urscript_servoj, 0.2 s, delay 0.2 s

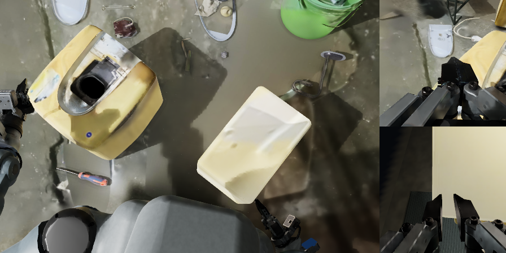R joints -103 51 11 74 88 -14 -83, 159 -193 263, 67 71 22, 16 16 -98, 15. L joints 149 -45 -85 -122 -72 -2 -7, 337 568 433, 88 24 -42, 26 -97 0, 0. Camera 104 17 1443, 20 5 -98, 23 -97 0
servoj([-1.8033, 0.8987, 0.1966, 1.2992, 1.5421, -0.2397, -1.4457]) # right
rq_move(218) # right
servoj([2.6027, -0.7784, -1.4834, -2.1209, -1.2609, -0.0420, -0.1301]) # left
rq_move(255) # left

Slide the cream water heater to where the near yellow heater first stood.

servoj([-1.7771, 0.8987, 0.1695, 1.3146, 1.5082, -0.2529, -1.4397]) # right
rq_move(216) # right
